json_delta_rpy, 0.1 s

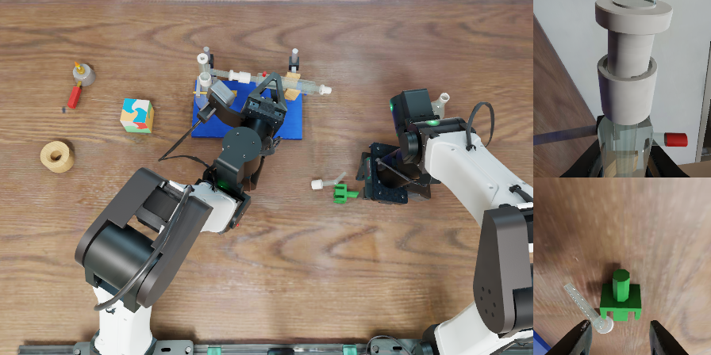R 302 -152 59, 1 35 -94, -100 5 0, 35. L 457 15 171, 96 -29 -3, -4 -24 97, 24. Camera 31 33 906, 32 -1 -95, -1 -100 1

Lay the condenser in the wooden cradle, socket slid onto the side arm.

{"right": {"grip": 0.37}, "left": {"position": {"x": 0.1, "y": 2.2, "z": 0.4}, "grip": 0.00}}
